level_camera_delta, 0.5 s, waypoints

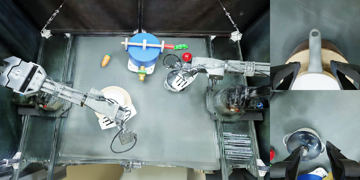R 231 794 263, 1 100 -1, -71 1 -70, 46. L -76 776 104, 0 100 0, -90 0 -43, 50. Camera 924, 0 96 29, 100 0 0

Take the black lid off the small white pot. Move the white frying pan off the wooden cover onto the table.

R502513558500501500499 L498537506500499501499
